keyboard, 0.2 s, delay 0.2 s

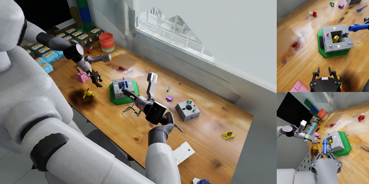R -64 613 496, -53 37 76, 70 70 15, 16. L -244 694 630, 34 94 4, 11 0 -99, 41. Camera 735, 0 78 62, 100 0 0

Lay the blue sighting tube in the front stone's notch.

R> a1 f6 x16
